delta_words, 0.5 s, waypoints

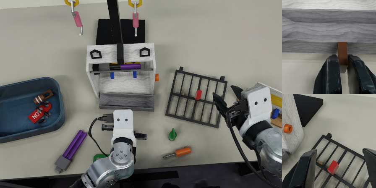R 192 526 240, -34 36 87, 93 0 36, 43. L -42 679 243, 4 48 87, 100 1 -5, 8. Camera 709, 0 91 41, 100 0 0

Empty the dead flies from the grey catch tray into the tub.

R right 0 tipaway 0 open 1 L left 15 down 1 away 9 tipnear 1 close 8
